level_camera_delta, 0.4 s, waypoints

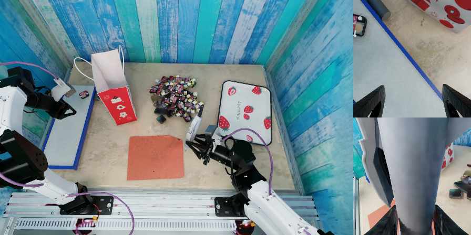R 63 647 255, -87 10 48, 49 23 84, 32. L -435 678 403, 29 91 31, 78 -4 -62, 58. Camera 839, 1 88 47, 100 -2 0

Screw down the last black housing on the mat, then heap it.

R500500500500500500468 L479530639526527483501
